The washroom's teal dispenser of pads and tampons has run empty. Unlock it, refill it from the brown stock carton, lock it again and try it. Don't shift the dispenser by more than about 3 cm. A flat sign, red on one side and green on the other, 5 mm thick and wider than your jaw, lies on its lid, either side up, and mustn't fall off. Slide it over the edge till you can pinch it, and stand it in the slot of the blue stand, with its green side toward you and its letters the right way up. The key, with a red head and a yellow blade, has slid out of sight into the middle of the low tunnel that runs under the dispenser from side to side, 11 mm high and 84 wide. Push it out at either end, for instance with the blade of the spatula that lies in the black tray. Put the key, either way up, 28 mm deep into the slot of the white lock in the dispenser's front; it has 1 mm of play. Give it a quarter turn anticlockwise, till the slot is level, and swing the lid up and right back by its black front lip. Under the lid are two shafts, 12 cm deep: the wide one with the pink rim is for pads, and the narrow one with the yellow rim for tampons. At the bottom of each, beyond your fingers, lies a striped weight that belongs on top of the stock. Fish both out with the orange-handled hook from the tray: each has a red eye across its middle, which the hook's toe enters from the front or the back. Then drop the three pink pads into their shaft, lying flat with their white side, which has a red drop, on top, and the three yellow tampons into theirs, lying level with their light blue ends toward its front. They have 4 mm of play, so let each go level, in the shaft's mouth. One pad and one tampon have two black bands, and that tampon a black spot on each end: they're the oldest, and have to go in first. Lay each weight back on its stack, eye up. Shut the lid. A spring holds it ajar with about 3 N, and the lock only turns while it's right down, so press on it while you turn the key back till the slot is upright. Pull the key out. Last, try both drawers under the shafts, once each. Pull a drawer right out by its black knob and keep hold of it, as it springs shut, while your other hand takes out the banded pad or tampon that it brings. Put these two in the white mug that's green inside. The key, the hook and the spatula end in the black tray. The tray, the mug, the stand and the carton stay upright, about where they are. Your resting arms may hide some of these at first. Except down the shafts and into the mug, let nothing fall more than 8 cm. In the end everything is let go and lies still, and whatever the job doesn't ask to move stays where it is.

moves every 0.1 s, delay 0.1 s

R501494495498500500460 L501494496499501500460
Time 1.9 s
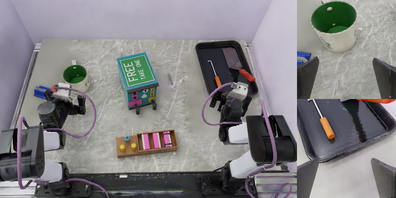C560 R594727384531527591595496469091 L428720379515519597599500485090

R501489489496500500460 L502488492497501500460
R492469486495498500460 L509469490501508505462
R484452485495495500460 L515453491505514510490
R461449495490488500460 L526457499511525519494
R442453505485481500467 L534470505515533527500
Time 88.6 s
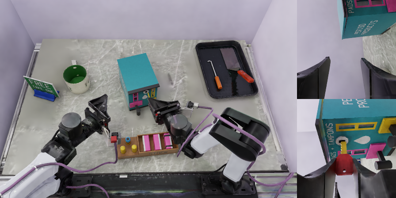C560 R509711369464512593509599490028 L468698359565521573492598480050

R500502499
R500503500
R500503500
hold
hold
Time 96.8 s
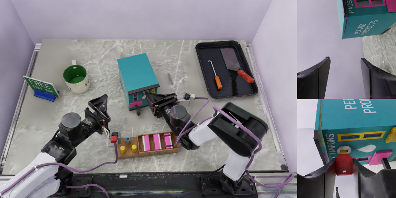C560 R506711375459514590510599489028 L468698359565521573492598480050

R508501474
R506499475498498501490
R505499476498497502490
R504500478498497502490
R503501479498497502490
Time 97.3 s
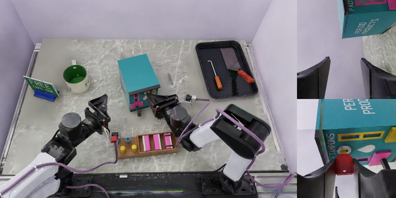C560 R507711374460514591511599489028 L468698359565521573492598480050

R503501479498497502490
R503501479498497502490
R503501479498497502490
R503501479498497502490
R509499482500505503490
R515496485501514504490
R512498483501515505490
R508500481501513505490
R506500483501508506490
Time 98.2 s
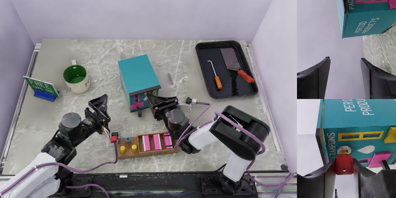C560 R508711373468514594511599489028 L468698359565521573492598480050

R504501484500504505490
R503501484500501505490
R503501484500500504490
R503500485500500504490
R503500485499500504490
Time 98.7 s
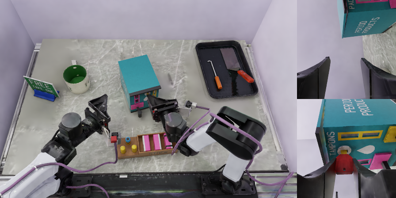C560 R508711372472512595509599490028 L468698359565521573492598480050

R502500486499500503490
R502500490
R501500493
R500500496
R499500498
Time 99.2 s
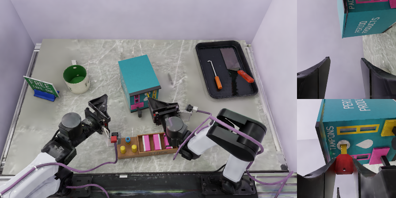C560 R509711369473512595506599489028 L468698359565521573492598480050

hold
hold
hold
R500499502501499500490
R501498503
R500499505502500499490
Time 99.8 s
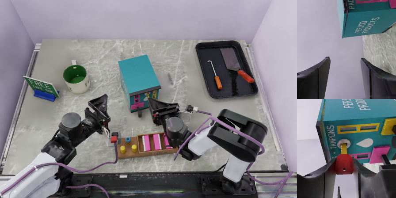C560 R509711369472512595505599489028 L468698359565521573492598480050

R500500507503499499490
R499500510503499499490
R497500512
R496501511
R495500513
R494499514
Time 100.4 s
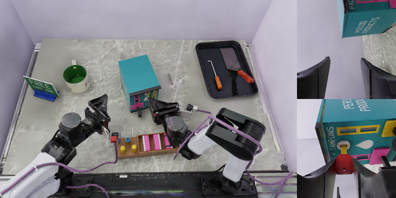C560 R509711370471511595506599490028 L468698359565521573492598480050

R494499515
R494500515
R494500516
R495500514
R495499513501501499490
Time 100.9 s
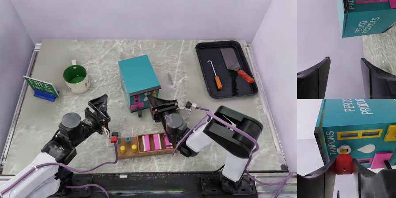C560 R508711373471511595506599491028 L468698359565521573492598480050

R496499511
R496499510
R497499510
R497499510
R497499510
R497499510
R497499509
R500500500500500500490
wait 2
R502500502
R501501503500500499490
R500501504500500497490
R498501506499500495490
R497501508499499493490
R497501509499499493490
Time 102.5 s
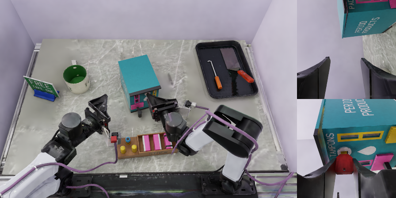C560 R508711373471511595507599490028 L468698359565521573492598480050

R496500510499499494490
R496499512500500495490
R496499512500500496490
R500500500500500500490
hold
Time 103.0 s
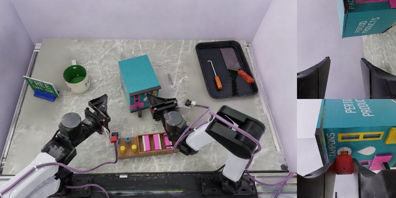C560 R508711373471512595510599490028 L468698359565521573492598480050

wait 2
R500501502500500499490
R499501503500499498490
R498501506499499496490
R497501508499499495490
R497501509499499494490
R496500510499499495490
R496499512499500495490
R497499512499500496490
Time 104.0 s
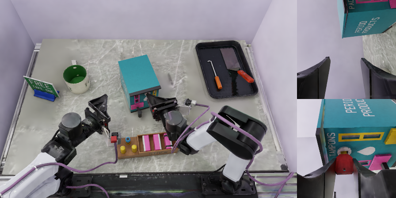C560 R508711373470513595512599490028 L468698359565521573492598480050

R496499512499500496490
R497499511
R497499511
R497499511
R497499512
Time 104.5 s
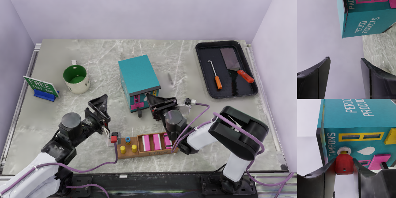C560 R507711373470514594514599490028 L468698359565521573492598480050

R497499512
R497499512
R497499509
R497499506
R500500501
R502500497499501497490
R504500491499501497490
R506501486499501497490
R508501483499501497490
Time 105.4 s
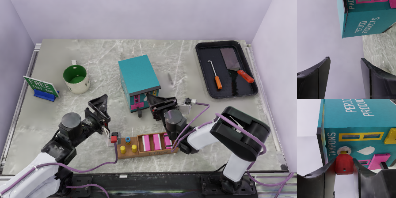C560 R507711373470515594515598489028 L468698359565521573492598480050

R510501478
R510501476499500498490
R510501476
R508501479
R506501482
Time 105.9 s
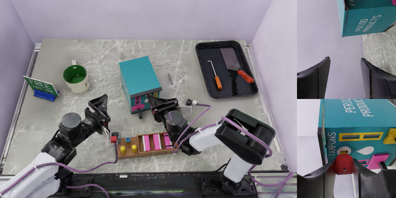C560 R509711371471517594517598488028 L468698359565521573492598480050

R505501484
R506501484
R505501484
R505501484
R505501484
R505501484
R505501486
R504501488
R503500492
R501500496
R500497499501499503490
R499494502503499505490
R499493501504499508490
R500492502506499511490
R499492500507499513490
R499491500507498514490
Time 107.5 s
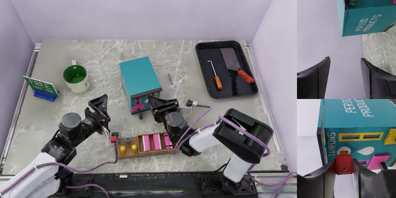C560 R509711371470514594515598490028 L468698359565521573492598480050

R500492500507498513490
R500493499506498513490
R500495498505498511490
R501498497504498508490
R501498497503498506490
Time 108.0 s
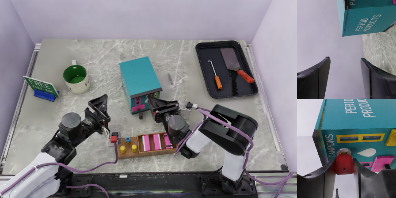C560 R509711372469507595505600495028 L468698359565521573492598480050

R501499497502498504490
R501499497501498503490
R501499497501498503490
R501499497501498503490
R501499497501498503490
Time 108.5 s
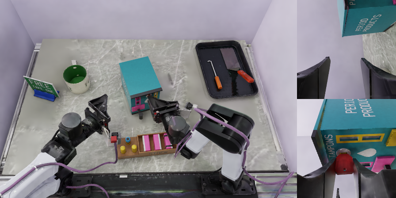C560 R509712372469505595503600496028 L468698359565521573492598480050

R501499497501499503490
R501498497
R500498499
R501498500
R501498501
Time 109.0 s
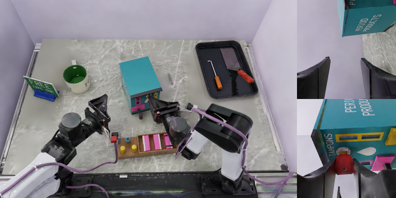C560 R509712371468504594501600496028 L468698359565521573492598480050

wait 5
R501498500
hold
R500498500
hold
R501498500
R501498500
R501498500
R501498500
R501498501
R501498501
hold
R499498500
R498498501
R498498503
R497498506
R496498508
R496498509
R496498510
R496498509
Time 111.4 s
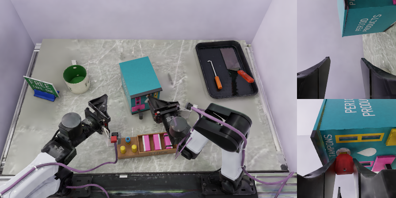C560 R509712372467504594501600496028 L468698359565521573492598480050

R496498508
R496498506
R496498506
R497498506
R497498506
R497498506
R497498506
R497498506
R496498507
R495498508
R494498511
R493499514500500500490
R492499517
R491499520
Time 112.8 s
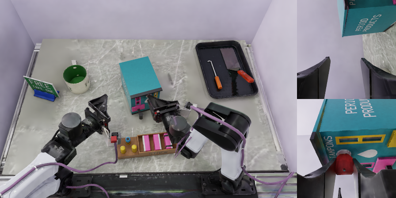C560 R508711372467503594500600497028 L468698359565521573492598480050

R490499523
R489499526
R488498529
R488499532499502498490
R490499533499503497490
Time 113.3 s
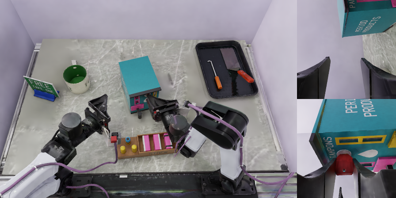C560 R507711373464502593498600497028 L468698359565521573492598480050

R500500500500500500490
R500500500
R502500499
R502500499
R503500498
R503500498
R503501498502501492490
R503503499504501484490
R503502500508501469490
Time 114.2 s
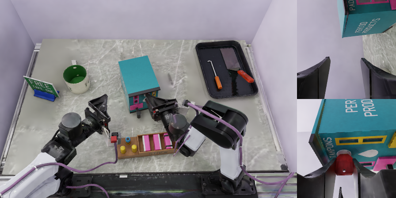C560 R506711374463502593499600498027 L468698359565521573492598480050

R503502501512502457490
R503502501514502448490
R504502502516503443490
R505502504517504441490
R506502504517505440490
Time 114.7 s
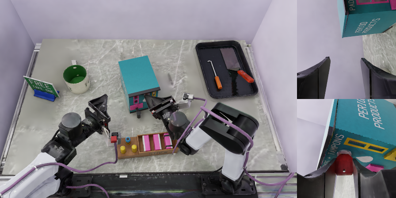C560 R506711374463503593542590514027 L468698359565521573492598480050

R506501504517506439490
R506501504517506439490
R506500504516505438490
R506500504516505438490
R504500503513504444490
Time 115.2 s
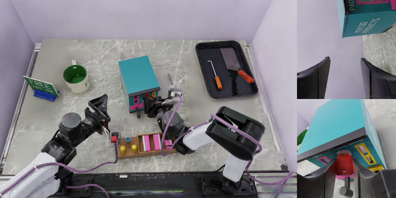C560 R506710374468504595586542528027 L468698359565521573492598480050

R502500502511503450490
R501500502507502464490
R501500502505502476490
R502500502502501487490
R501500502500501494490
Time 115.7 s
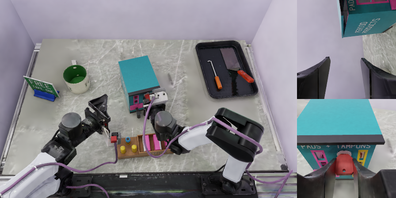C560 R506710373470506595595499530027 L468698359565521573492598480050

R502500501498501500490
R501500500497501503490
R502500500497501502490
R502501500497501502490
R502501500
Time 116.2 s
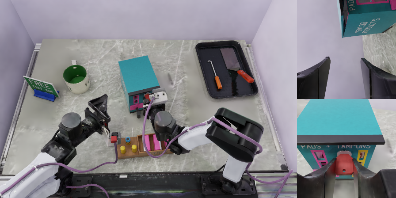C560 R506710373470505595595500530027 L468698359565521573492598480050

R503501500
R503501500
R503501500
R503501500
R503501500
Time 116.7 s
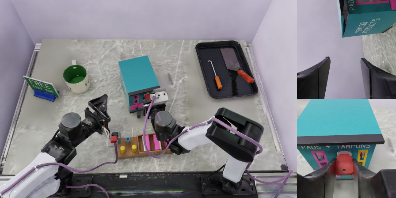C560 R506710373470506595596502530027 L468698359565521573492598480050

R502501500
R502501500
hold
hold
hold
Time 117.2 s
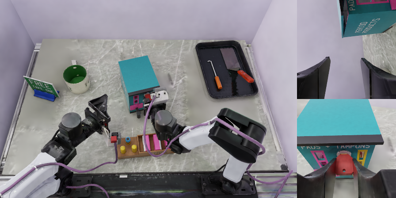C560 R506710373470507595595502530027 L468698359565521573492598480050

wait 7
R501501499 L503496504502499499500
R501501498 L506492508503497498500
R501501497 L518492512504497497500
R501501497 L529492515503496497500
R502501498500501499519 L536493515502497496500
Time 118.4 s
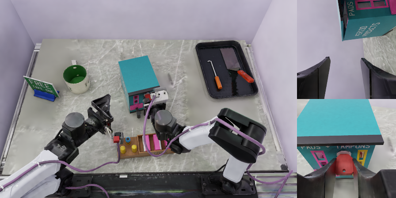C560 R506710373470507595595501530027 L472699360566522572490597480050

R503501498500502499519 L537489515503498495500
R504501498500502499518 L526486512504497494500
R502501496 L517486510503498494500
R503502486500500499500 L508485507503497495500
R506503476 L503486506503498495500
